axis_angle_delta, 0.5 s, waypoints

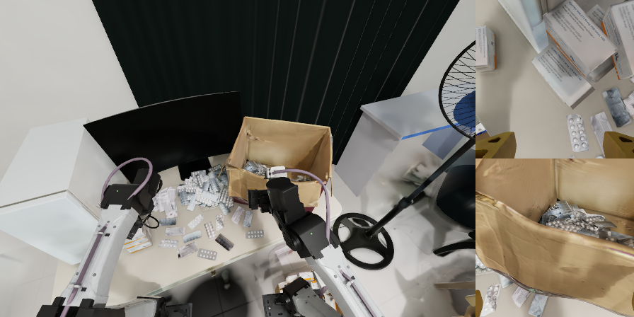R 270 -168 324, 85 4 -52, 3 -100 -3, 94. L 241 288 254, 20 53 -82, 93 -37 -1, 53. Camera -94 -46 875, 68 -4 -73, -9 -100 -2

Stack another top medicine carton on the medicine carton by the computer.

right rotation: 0.35 -0.90 -0.24 0.1
left position: 10.2 -1.7 -6.8; rotation: -0.04 0.24 0.97 6.8; gripper: 5.4
